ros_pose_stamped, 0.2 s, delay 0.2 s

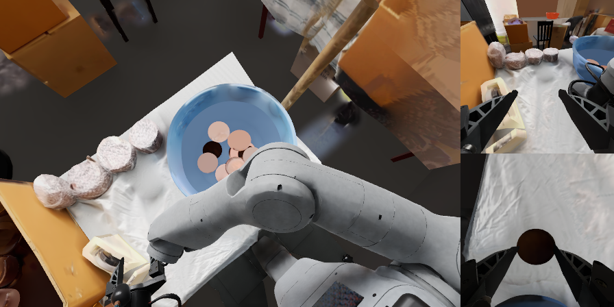R 305 146 24, -6 -7 -100, 91 42 -8, 71. L 354 296 168, 77 -24 -59, -29 -96 1, 82. Camera 268 23 831, 20 -17 -97, -65 -76 0
right_pose: {position: {x: 0.3047, y: 0.1461, z: 0.0245}, orientation: {x: -0.539, y: -0.841, z: 0.045, w: 0.007}}
right_gripper: {position: 0.0709}
left_pose: {position: {x: 0.3542, y: 0.2955, z: 0.1676}, orientation: {x: 0.881, y: -0.129, z: 0.450, w: 0.069}}
left_gripper: {position: 0.0822}

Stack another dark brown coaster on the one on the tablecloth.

right_pose: {position: {x: 0.3044, y: 0.1457, z: 0.0207}, orientation: {x: -0.538, y: -0.841, z: 0.045, w: 0.008}}
right_gripper: {position: 0.0584}
